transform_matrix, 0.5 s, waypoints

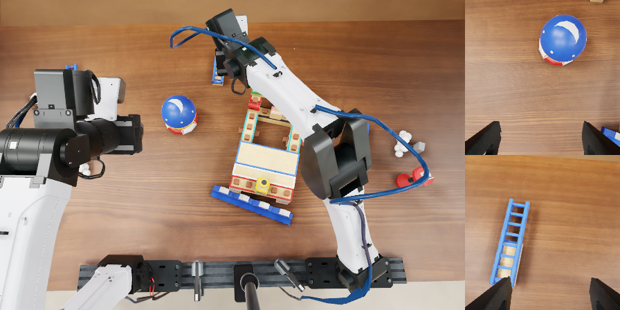R 539 7 124, 63 0 -78, 6 -100 5, 56. L 287 232 245, 48 -10 -87, -5 -100 8, 55. Camera 61 29 780, 30 -1 -95, -2 -100 0
right matrix: 0.776 0.061 0.628 0.539 0.082 -0.997 -0.004 0.007 0.626 0.054 -0.778 0.124; gripper: 0.056
left matrix: 0.875 -0.054 0.481 0.287 -0.007 -0.995 -0.099 0.232 0.484 0.083 -0.871 0.245; gripper: 0.055

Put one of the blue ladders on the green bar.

right matrix: 0.780 0.001 0.626 0.527 0.020 -1.000 -0.024 0.037 0.625 0.031 -0.780 0.090
left matrix: 0.850 -0.009 0.527 0.336 0.014 -0.999 -0.040 0.288 0.527 0.042 -0.849 0.252
